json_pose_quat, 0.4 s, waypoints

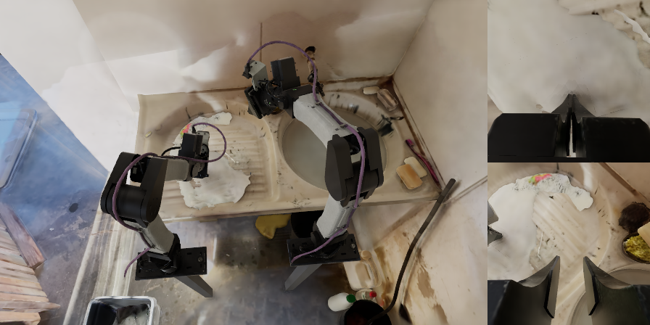R 432 -58 186, 57 57 -59, 71 -71 0, 31. L 321 139 -10, 57 -13 -81, -20 -98 1, 0. Camera -184 13 894, 50 -3 -86, -8 -100 -2
{"right": {"position": [0.432, -0.058, 0.186], "rotation": [0.175, -0.823, -0.341, -0.419], "gripper": 0.031}, "left": {"position": [0.321, 0.139, -0.010], "rotation": [0.036, 0.946, -0.097, 0.307], "gripper": 0.000}}

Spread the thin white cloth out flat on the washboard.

{"right": {"rotation": [0.174, -0.823, -0.341, -0.420]}, "left": {"position": [0.324, 0.155, -0.017], "rotation": [0.048, 0.945, -0.141, 0.290]}}
